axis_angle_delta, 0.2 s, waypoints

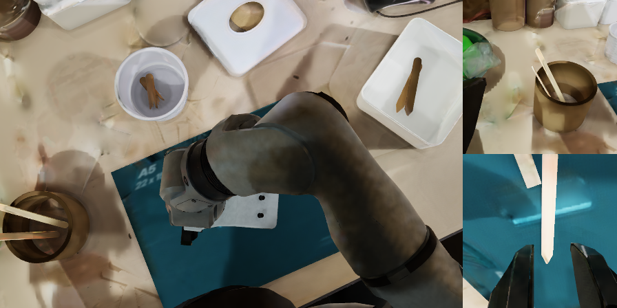R 195 19 45, 1 1 -100, -86 50 0, 21. L 156 293 182, 92 -31 -25, -31 -95 3, 82. Camera 139 -50 856, 13 2 -99, -41 -91 -7

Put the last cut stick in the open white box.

right position: -0.3 -0.6 -0.4; rotation: -0.82 0.38 0.42 1.6; gripper: 2.2
left position: 0.0 0.0 0.0; rotation: -0.27 -0.33 -0.90 0.1
